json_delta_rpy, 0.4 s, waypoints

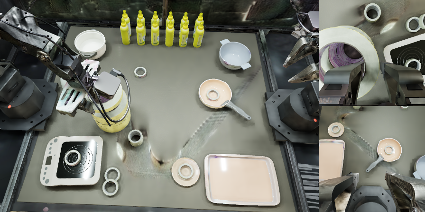R -3 -323 267, -2 51 -86, 100 4 0, 43. L -74 184 170, -7 -20 -98, -97 25 2, 23. Camera -368 2 730, 48 0 -88, 4 -100 2

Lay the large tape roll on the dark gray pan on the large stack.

{"right": {"position": {"x": -0.1, "y": -0.2, "z": -0.1}, "grip": 0.79}, "left": {"position": {"x": 1.8, "y": -6.0, "z": -10.4}, "rotation": {"roll": 0.0, "pitch": -0.1, "yaw": 0.4}, "grip": 0.17}}
